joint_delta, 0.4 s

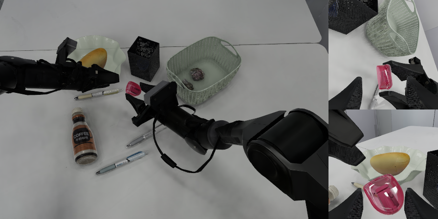R joints 37 130 -63 -13 -54 10, 419 63 113, 66 74 -15, 74 -67 -8, 41. L joints -2 113 -71 -77 55 59, 429 128 153, 31 -80 -51, -31 -59 74, 44. Camera 22 -14 695, 51 0 -86, 1 -100 0

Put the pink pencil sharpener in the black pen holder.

R508527479523454471487 L500500500500500500501
